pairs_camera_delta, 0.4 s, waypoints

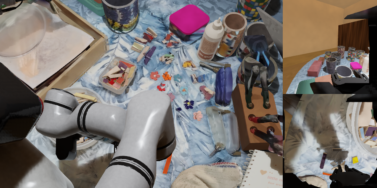R -12 135 946, 46 32 83, -7 -92 39, 15. L -205 -294 918, 82 -35 46, 53 77 -36, 62. Camera 959, 0 -41 -91

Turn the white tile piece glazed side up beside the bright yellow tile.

R: position x=+10 y=-24 z=-6 rotation rx=+18.1 ry=-7.3 rz=+14.0 grip=-1
